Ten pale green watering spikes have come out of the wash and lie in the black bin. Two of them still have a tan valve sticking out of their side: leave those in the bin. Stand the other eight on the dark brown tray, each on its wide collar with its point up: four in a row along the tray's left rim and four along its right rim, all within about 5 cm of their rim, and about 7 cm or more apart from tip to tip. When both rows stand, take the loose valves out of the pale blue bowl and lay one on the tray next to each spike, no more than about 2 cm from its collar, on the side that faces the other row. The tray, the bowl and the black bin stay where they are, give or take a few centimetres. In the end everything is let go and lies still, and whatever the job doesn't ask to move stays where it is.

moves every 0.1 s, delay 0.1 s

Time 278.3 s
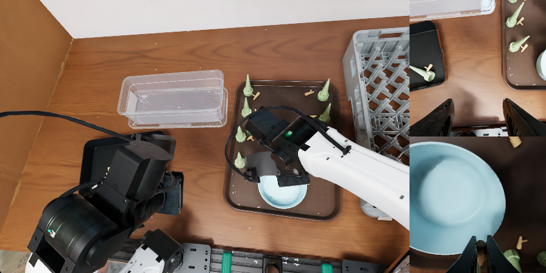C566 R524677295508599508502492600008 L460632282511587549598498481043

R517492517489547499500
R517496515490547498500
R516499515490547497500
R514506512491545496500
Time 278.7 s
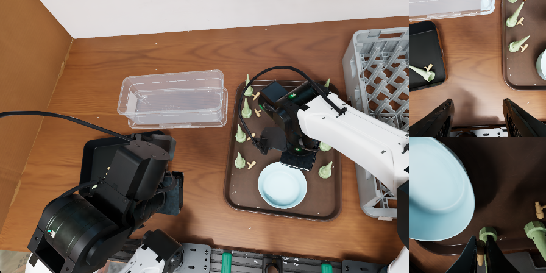C566 R533678299515598486546506588008 L460632282511587549598498481043

R512511511492543496500
R508519504495530497500
R504524500499519500500
R500515498501510501500
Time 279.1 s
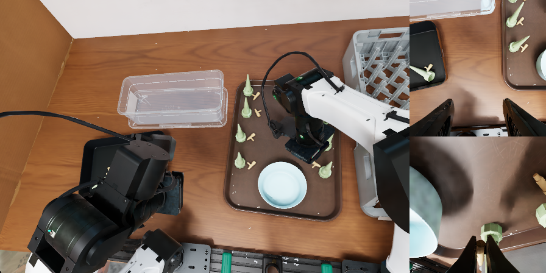C566 R538686301513596475573508568008 L460632282511587549598498481043

R500505496499506501500
R498497499500504501500
R498496501501503501500
R498496501
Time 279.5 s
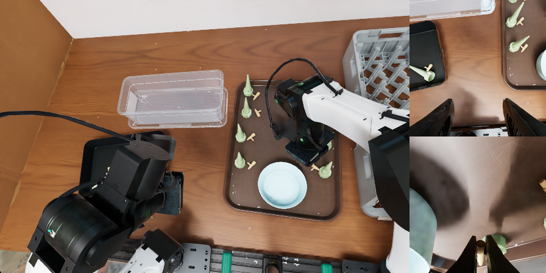C566 R538688299513596473575509566008 L460632282511587549598498481043

R498496501
R498496501
R499496501
R499496502
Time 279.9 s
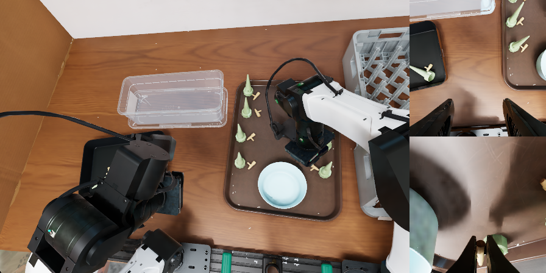C566 R538688299512596473576509565008 L460632282511587549598498481043

R499497502
R500497502
R500497502
R500497502
R499497501
R499497501
R499497502
R499497501
R500498501
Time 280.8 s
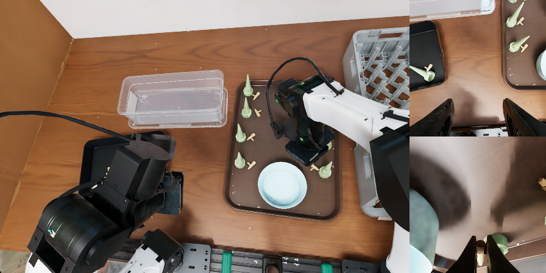C566 R538688299511596474576509564008 L460632282511587549598498481043

hold
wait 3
R501508498
R502517497
R503520494
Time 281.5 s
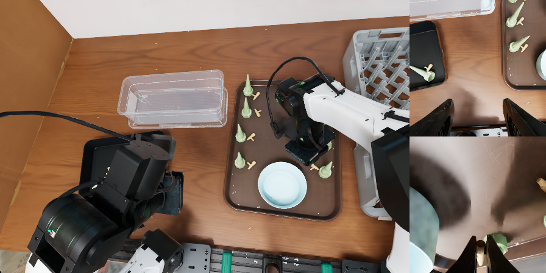C566 R537689300510596476576508564008 L460632282511587549598498481043

R505519490497500499500
R504514491497500499500
R503511492497500499500
R503509493497500499500
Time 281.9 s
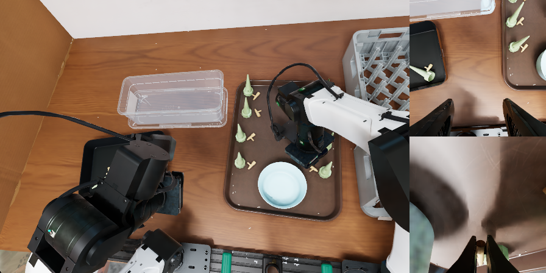C566 R538691299510596476576508564008 L460632282511587549598498481043

R503509494497500499500
R503509494497500499511
R503509494497500499511
R503508494497500499507
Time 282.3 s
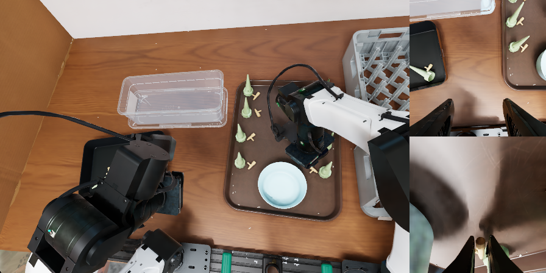C566 R538692299511596475576508564018 L460632282511587549598498481043

R502507496
R501505497
R501504498
R498491506501500501500
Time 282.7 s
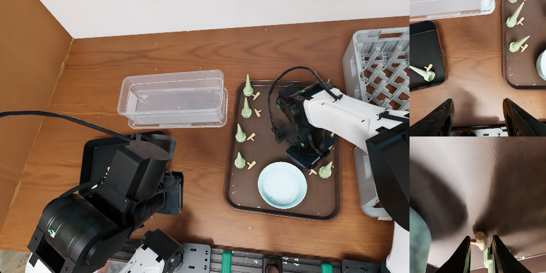C566 R538693298511596474576509564018 L460632282511587549598498481043

R494479514504500502500
R492458519503500501500
R492440522501499500500
R501431512509505508500
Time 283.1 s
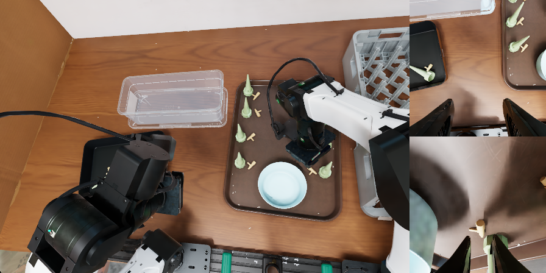C566 R538683300512595471577510563018 L460632282511587549598498481043

R511431500518512516500
R523427483524515520500
R526422477528516521500
R530433468530515519500
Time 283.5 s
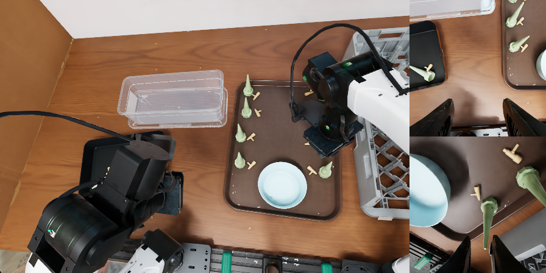C566 R545661298493599493584510554018 L460632282511587549598498481043

R535445462531515517500
R541462456533514512500
R544473454535513508500
R537486460529508504500
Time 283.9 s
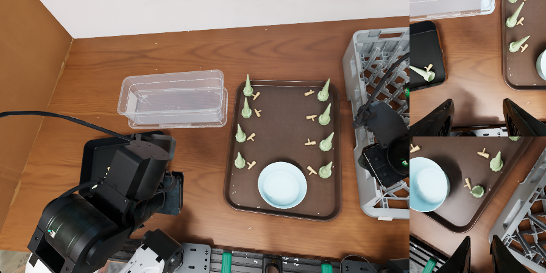C566 R560647285482593533593506536018 L460632282511587549598498481043

R528494468524503500500
R511497484514497499500
R500498493508493499500
R494497498504493500500
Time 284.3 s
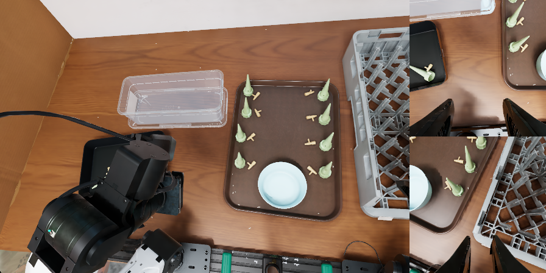C566 R568645277485584552595499530018 L460632282511587549598498481043

R495497498503495500500
R496497498502497500500
R497497498502498500500
R498498498
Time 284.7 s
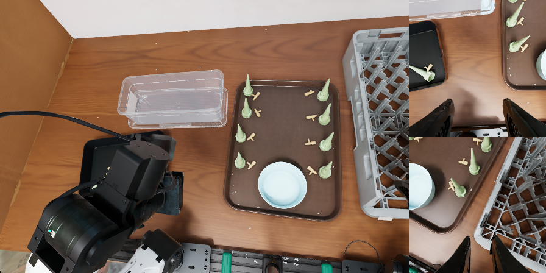C566 R567645277483583553594498534018 L460632282511587549598498481043

R499499498
hold
hold
hold
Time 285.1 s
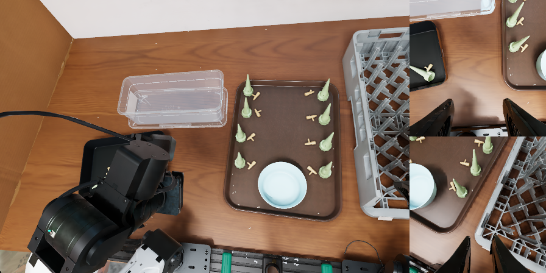C566 R567644277482583553594498534018 L460632282511587549598498481043

hold
hold
hold
hold
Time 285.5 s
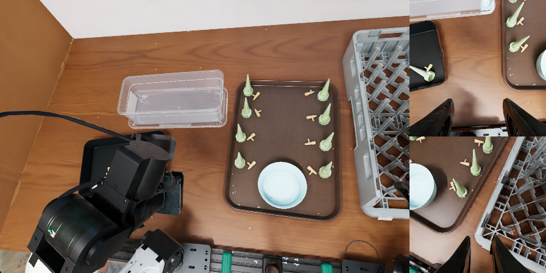C566 R567644277482583553594498534018 L460632282511587549598498481043

hold
hold
hold
hold
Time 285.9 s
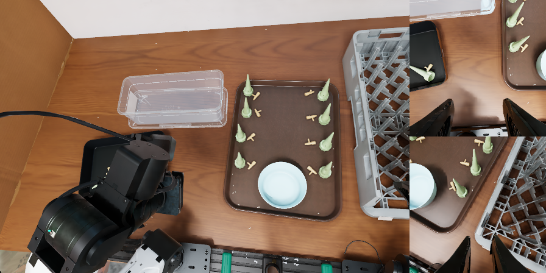C566 R567644277482583553594498534018 L460632282511587549598498481043

hold
hold
hold
hold
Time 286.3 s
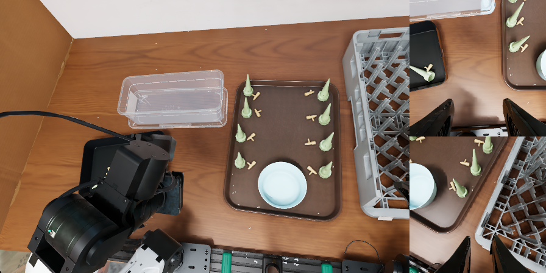C566 R567644277482583553594498534018 L460632282511587549598498481043

done
